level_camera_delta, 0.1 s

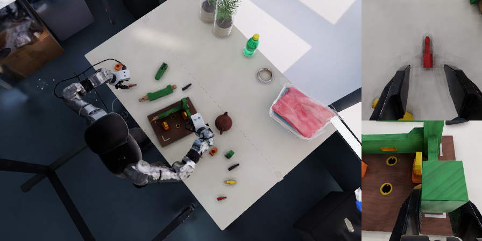R 54 1203 325, -36 61 70, 89 0 45, 26. L -293 1224 530, 50 86 11, 20 1 -98, 42. Camera 1257, -1 97 26, 100 1 0

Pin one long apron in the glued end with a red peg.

R500500500500500500474 L503511498499500500501
